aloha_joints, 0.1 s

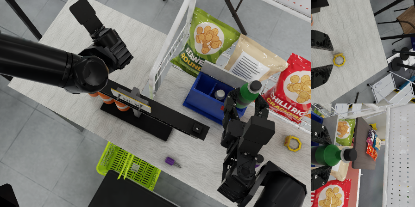R joints -39 -47 53 -134 -82 26 -69, 513 -81 270, 90 14 -40, 15 -99 0, 46. L joints 67 131 43 -119 163 -54 69, 500 362 171, 31 47 -83, 90 -43 10, 33. Camera 208 27 975, 23 12 -96, 46 -89 0
[1.164, 2.286, 0.754, -2.073, 2.836, -0.951, 1.200, 0.35, -0.676, -0.817, 0.920, -2.330, -1.424, 0.454, -1.207, 0.49]

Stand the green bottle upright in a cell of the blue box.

[1.164, 2.286, 0.754, -2.073, 2.836, -0.951, 1.200, 0.34, -0.655, -0.787, 0.951, -2.263, -1.354, 0.425, -1.165, 0.37]
